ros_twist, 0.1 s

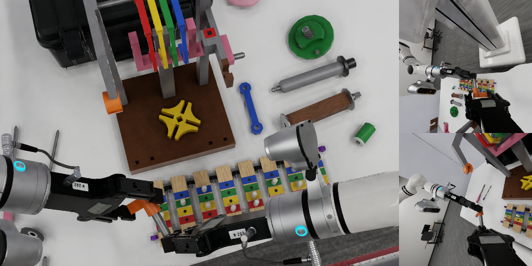R 214 75 145, 13 89 -44, 32 -46 -83, 7. L 270 105 156, -17 -71 -69, -3 70 -71, 54. Camera 110 69 822, 32 -9 -94, -27 -96 0

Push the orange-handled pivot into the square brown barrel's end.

right_twist: {linear: {x: 0.000, y: 0.000, z: 0.000}, angular: {x: 0.00, y: 0.00, z: 0.00}}
right_gripper: {position: 0.000}
left_twist: {linear: {x: -0.002, y: -0.010, z: -0.008}, angular: {x: 0.00, y: 0.00, z: 0.00}}
left_gripper: {position: 0.054}
